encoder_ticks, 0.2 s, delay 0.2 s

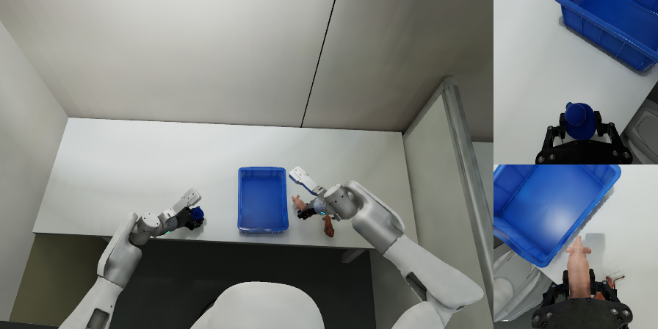R joints 84 42 -91 -88 83 63 2, 503 -135 144, 23 25 -94, 74 -68 0, 27. L joints -17 50 25 -95 -25 43 -35, 474 240 63, 46 -45 -77, -69 -72 0, 43. Camera 77 38 1297, 45 3 -89, 8 -100 1
3003,2527,1010,1051,2994,2762,2069,27,1850,2614,2334,970,1764,2542,1645,43

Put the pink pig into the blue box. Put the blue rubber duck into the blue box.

3133,2445,880,1108,2899,2707,2285,0,1847,2600,2311,930,1748,2611,1680,0
